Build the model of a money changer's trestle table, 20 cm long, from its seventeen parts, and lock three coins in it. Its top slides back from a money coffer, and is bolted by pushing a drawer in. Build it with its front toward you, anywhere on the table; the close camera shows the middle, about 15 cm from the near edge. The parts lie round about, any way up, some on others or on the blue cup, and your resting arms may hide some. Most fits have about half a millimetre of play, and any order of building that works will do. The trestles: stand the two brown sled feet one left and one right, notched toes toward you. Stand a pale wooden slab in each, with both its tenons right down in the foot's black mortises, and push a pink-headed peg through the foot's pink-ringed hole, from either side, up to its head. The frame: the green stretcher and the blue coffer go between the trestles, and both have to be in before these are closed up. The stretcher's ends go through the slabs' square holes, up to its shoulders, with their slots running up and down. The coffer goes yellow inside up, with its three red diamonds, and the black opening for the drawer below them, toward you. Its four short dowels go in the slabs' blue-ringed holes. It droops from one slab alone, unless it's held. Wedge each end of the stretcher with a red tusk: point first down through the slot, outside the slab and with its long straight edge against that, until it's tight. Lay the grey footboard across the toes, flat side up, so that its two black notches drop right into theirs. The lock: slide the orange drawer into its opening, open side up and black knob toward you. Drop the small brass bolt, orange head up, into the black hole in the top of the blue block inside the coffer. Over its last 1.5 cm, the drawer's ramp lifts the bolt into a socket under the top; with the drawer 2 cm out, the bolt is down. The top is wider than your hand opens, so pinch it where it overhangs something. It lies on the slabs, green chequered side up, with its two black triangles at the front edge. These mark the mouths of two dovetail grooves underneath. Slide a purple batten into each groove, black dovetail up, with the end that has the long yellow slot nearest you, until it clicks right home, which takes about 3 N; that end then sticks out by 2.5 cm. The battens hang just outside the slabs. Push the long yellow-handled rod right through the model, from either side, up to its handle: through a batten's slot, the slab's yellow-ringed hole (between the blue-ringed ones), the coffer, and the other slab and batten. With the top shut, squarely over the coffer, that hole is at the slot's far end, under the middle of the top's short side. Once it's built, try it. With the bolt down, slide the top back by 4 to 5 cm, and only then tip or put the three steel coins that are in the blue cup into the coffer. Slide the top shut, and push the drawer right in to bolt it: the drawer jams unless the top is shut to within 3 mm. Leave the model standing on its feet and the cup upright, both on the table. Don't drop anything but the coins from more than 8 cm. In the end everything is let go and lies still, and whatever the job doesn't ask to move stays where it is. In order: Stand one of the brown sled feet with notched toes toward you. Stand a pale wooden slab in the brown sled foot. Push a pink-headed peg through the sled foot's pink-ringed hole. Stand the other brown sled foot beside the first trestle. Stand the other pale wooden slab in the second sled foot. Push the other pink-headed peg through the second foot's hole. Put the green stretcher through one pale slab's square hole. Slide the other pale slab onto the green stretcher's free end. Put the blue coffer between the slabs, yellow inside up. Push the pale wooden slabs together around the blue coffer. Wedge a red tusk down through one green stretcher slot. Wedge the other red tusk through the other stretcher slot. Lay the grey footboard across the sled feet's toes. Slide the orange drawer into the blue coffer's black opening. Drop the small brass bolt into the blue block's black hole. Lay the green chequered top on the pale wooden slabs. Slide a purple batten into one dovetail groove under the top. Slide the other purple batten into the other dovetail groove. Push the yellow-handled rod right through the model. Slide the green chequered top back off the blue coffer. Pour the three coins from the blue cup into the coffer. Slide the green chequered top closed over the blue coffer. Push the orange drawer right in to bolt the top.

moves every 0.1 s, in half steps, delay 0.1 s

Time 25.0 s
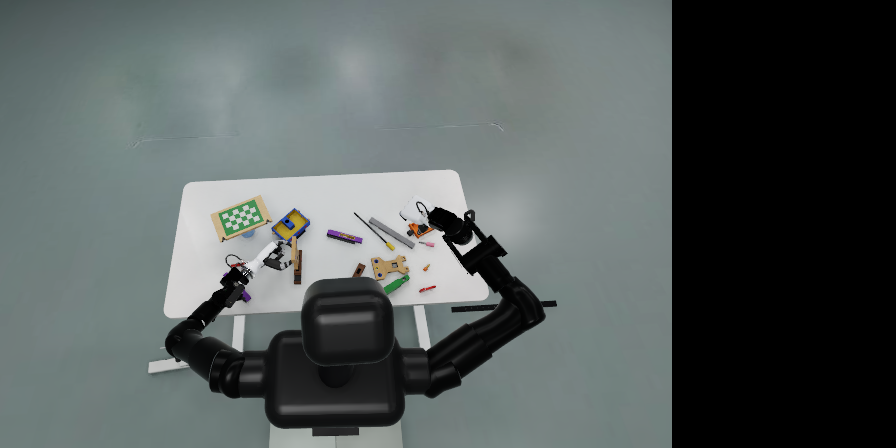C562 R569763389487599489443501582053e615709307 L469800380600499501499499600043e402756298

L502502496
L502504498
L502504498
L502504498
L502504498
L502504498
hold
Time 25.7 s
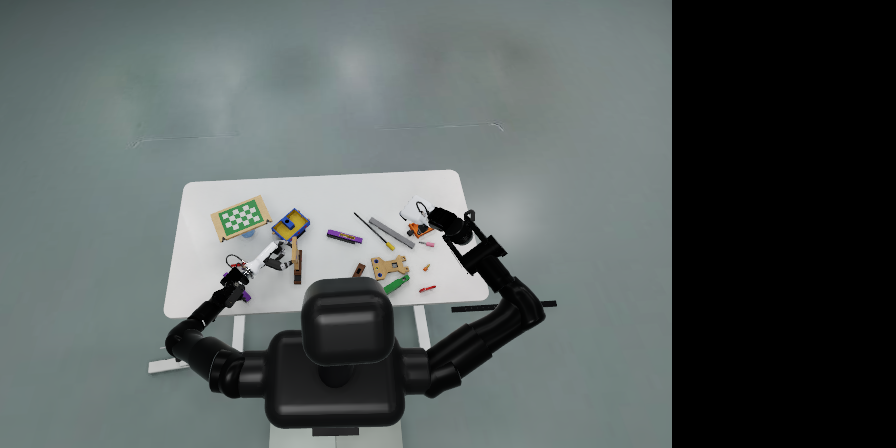C562 R569763389487599489443501582053e615709307 L469800380600499501499499600043e402756299

hold
L502500500
L502500498
L502502496
L498502496
L496502498
L494502500e503510490
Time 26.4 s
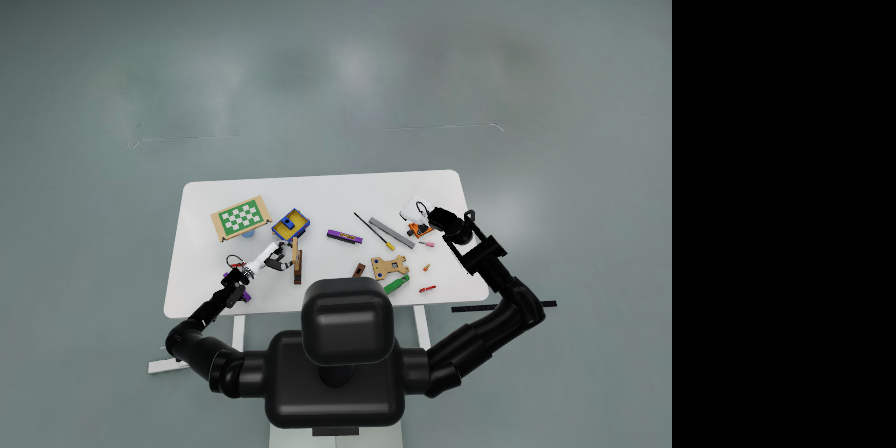C562 R569763389487599489443501582053e615709307 L469800379600499501499499600043e403757298

L494504502e505512490
L500508500
L504504502
L504500502
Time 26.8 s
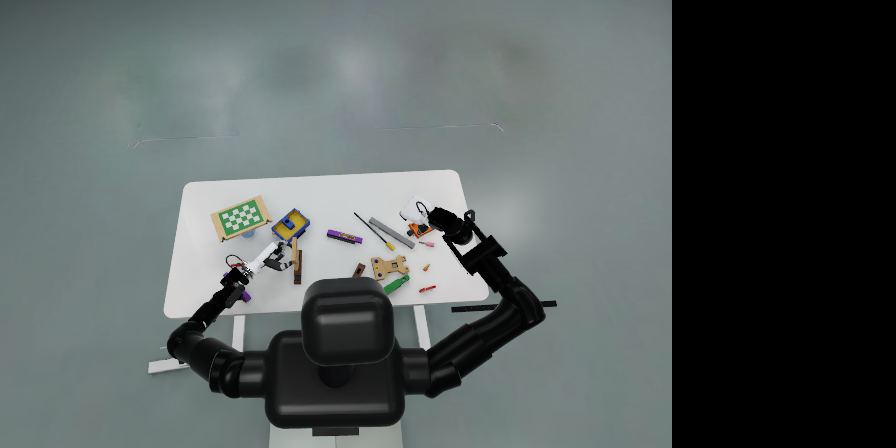C562 R569763389487599489443501582053e615709307 L469801380600500501499500600043e403758298

L504500500
L502500498
L500500496
L496500496
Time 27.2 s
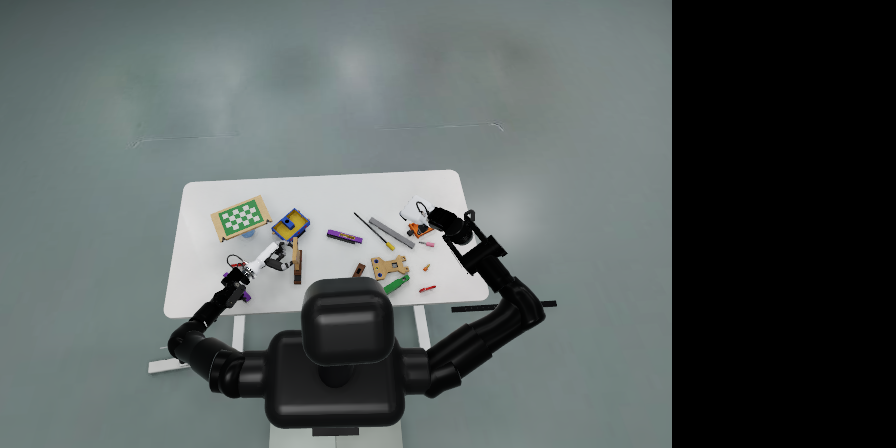C562 R569763389487599489443501582053e615709307 L470801379600499501499500600043e403758297

L494502498
L494502502e505510490
L494502504e504510492
L500506498
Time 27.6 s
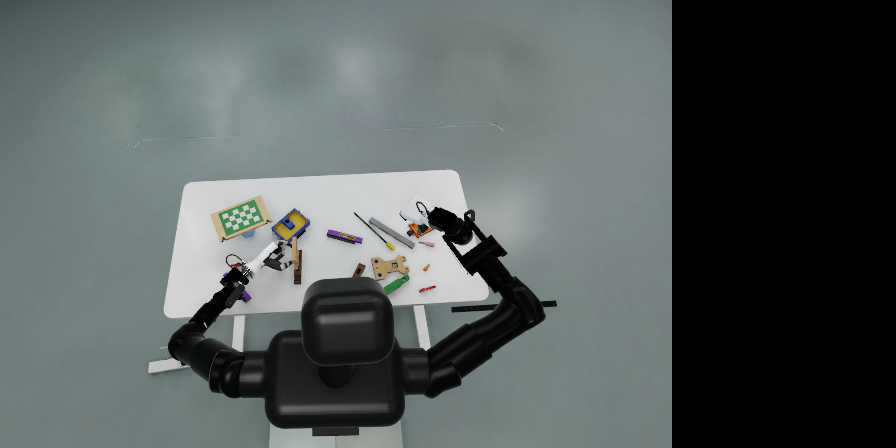C562 R569763389487599489443501582053e615709307 L469801380600500501499499600043e404759297

L504504498
L502504498
L502502498
L500506498
